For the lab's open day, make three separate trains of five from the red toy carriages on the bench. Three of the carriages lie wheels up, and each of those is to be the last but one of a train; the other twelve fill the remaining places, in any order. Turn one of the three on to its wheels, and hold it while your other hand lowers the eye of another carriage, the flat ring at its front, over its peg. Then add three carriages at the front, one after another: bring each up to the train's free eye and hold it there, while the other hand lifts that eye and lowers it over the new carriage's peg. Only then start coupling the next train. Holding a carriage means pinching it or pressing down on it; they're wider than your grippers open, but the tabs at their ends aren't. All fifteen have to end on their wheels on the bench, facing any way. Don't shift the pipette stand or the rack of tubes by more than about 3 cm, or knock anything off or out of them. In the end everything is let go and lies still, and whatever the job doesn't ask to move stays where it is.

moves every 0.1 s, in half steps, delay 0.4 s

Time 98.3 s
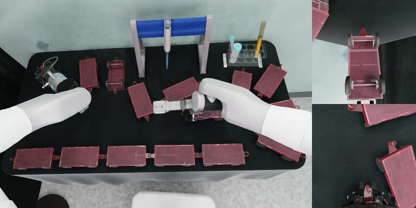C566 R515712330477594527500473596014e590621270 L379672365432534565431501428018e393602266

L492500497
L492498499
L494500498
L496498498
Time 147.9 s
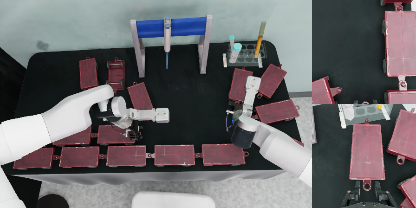C566 R571711336522571567595500468030e612640240 L471709306523597500499500400031e394613267

R498504498 L496514500
L496516498
L496516498
L498510500
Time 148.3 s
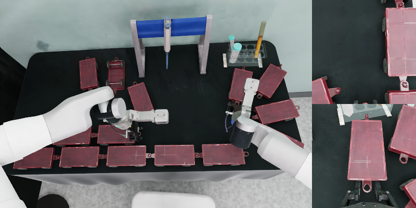C566 R571715336522571567595500468030e611641240 L470711306523597500499500400031e394614267

hold
hold
hold
hold
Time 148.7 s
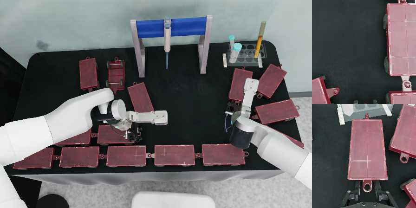C566 R571715336522571567595500468030e611641240 L469714306523597500500500400031e394615267

R500500500502500500469 L498500500500500502469
R500500500502500500469 L498500500500500502469
R500502500500500500481 L500500500500500500481
R500502500500500500483 L500498500500500500483
R500502500500500500483 L500498500500500500483
